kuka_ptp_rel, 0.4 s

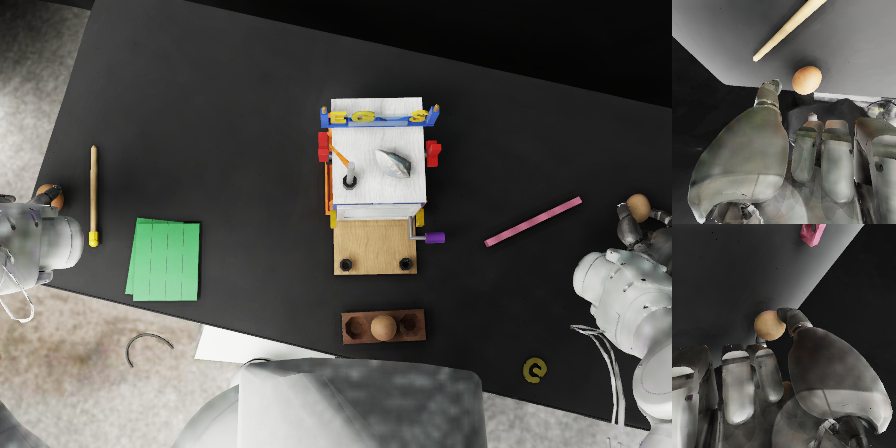R joints 91 -28 -79 55 56 -46 17, 543 -439 24, 67 14 -73, -1 98 18, 36, tips -48 -73 198, -46 -119 199, -24 -78 96, -5 -82 91, 16 -87 80. L joints 101 -56 -78 84 42 -50 5, 303 599 68, 37 6 -93, -42 90 -11, 70, tips -54 56 200, -53 139 200, -25 77 99, -5 79 94, 14 83 85. Camera 245 48 1012, 15 4 -99, 24 -97 0

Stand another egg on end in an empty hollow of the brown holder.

R: PTP_REL {A1 19.45, A2 -3.10, A3 -5.42, A4 19.31, A5 -2.68, A6 -4.06, A7 -0.22}
R: GRIP(25.9)
L: GRIP(72.1)
